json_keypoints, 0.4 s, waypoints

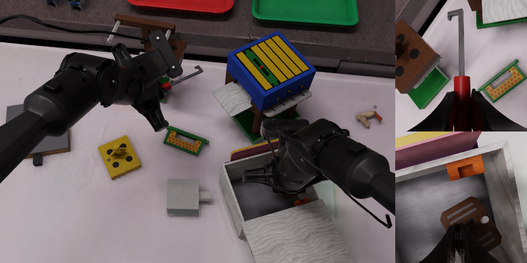R 309 -108 75, 18 4 -98, 13 -99 -2, 5. L 420 134 182, 55 -24 -80, -75 -57 -34, 14. Camera 2 15 752, 51 6 -86, 11 -99 0
{"right": {"points": [287.6, -113.0, 192.9, 307.4, -95.5, 75.1, 310.8, -120.6, 74.7]}, "left": {"points": [353.8, 163.9, 277.7, 407.0, 124.8, 176.0, 432.8, 144.2, 187.9]}}

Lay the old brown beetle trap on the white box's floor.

{"right": {"points": [288.8, -113.8, 176.0, 310.1, -99.8, 58.3, 313.0, -119.6, 58.2]}, "left": {"points": [353.9, 163.7, 277.5, 412.6, 128.7, 178.3, 427.6, 140.0, 185.2]}}
